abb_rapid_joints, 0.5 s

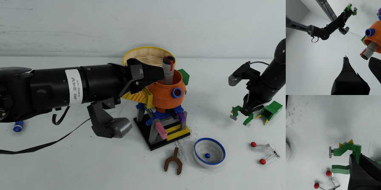R joints -6 121 -95 7 61 -51, 449 -307 63, 13 9 -99, 70 -71 2, 14. L joints -27 81 -54 78 -33 69, 318 1 284, 49 -84 -23, 55 50 -67, 43. Camera 14 19 515, 74 -1 -67, 0 -100 1
T_ROB_R: MoveAbsJ [-5.7,120.7,-94.7,7.1,60.6,-51.3], vmax, fine, tool0;
T_ROB_R: g_MoveTo 13.6;
T_ROB_L: MoveAbsJ [-26.5,81.3,-53.7,78.3,-33.4,68.6], vmax, fine, tool0;
T_ROB_L: g_MoveTo 42.9;

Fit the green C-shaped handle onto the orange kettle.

T_ROB_R: MoveAbsJ [-4.8,116.5,-90.9,11.4,58.1,-52.3], vmax, fine, tool0;
T_ROB_R: g_MoveTo 0.0;
T_ROB_L: MoveAbsJ [-29.6,86.2,-57.5,74.6,-31.3,71.7], vmax, fine, tool0;
T_ROB_L: g_MoveTo 27.9;
